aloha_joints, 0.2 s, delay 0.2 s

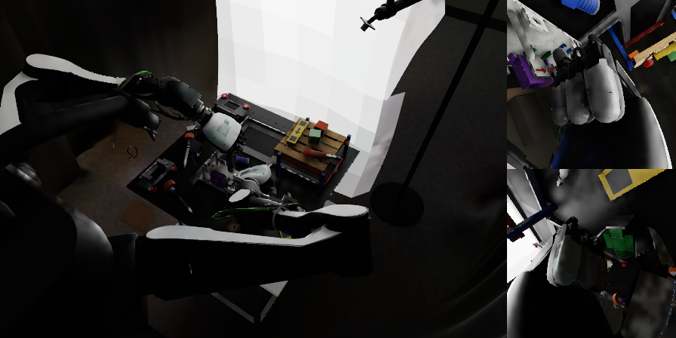R joints -38 -60 36 -108 -39 33, 350 -116 14, -11 23 -97, -91 -41 1, 34, tips 36 100 70, 38 41 76, 23 74 6, 39 72 -7, 54 70 -19. L joints 20 -71 76 -65 37 146, 402 51 48, -58 -9 -81, 29 -95 -9, 80, tips 31 -126 77, 34 -21 81, 19 -74 13, 34 -73 -1, 49 -73 -14. Camera -164 -429 899, 55 34 -77, 53 -85 0
[0.341, -1.247, 1.324, -1.139, 0.649, 2.552, 0.84, 0.031, -0.126, 0.077, 0.034, -0.021, 0.081, 0.019, -0.074, 0.013, 0.034, -0.073, -0.001, 0.049, -0.073, -0.014, -0.672, -1.041, 0.624, -1.886, -0.684, 0.567, 0.36, 0.036, 0.100, 0.070, 0.038, 0.041, 0.076, 0.023, 0.074, 0.006, 0.039, 0.072, -0.007, 0.054, 0.070, -0.019]

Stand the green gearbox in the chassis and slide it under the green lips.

[0.341, -1.247, 1.324, -1.139, 0.649, 2.552, 0.90, 0.031, -0.126, 0.077, 0.034, -0.022, 0.081, 0.019, -0.074, 0.013, 0.034, -0.073, -0.001, 0.048, -0.073, -0.014, -0.638, -1.017, 0.600, -1.834, -0.677, 0.518, 0.00, 0.036, 0.100, 0.070, 0.038, 0.041, 0.076, 0.023, 0.074, 0.006, 0.039, 0.072, -0.007, 0.054, 0.070, -0.019]
